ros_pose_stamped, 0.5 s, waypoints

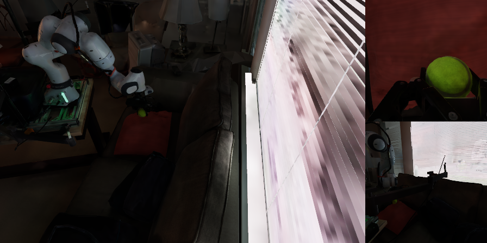R 474 -119 203, -2 -1 -100, -92 39 1, 63. Camera 549 -1315 1218, 13 72 -68, 98 -17 0
pose: {position: {x: 0.4737, y: -0.1186, z: 0.2031}, orientation: {x: 0.554, y: -0.833, z: 0.000, w: 0.009}}
gripper: {position: 0.0630}

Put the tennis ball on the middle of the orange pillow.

pose: {position: {x: 0.4673, y: -0.1387, z: 0.1554}, orientation: {x: 0.561, y: -0.828, z: 0.003, w: -0.001}}
gripper: {position: 0.0229}
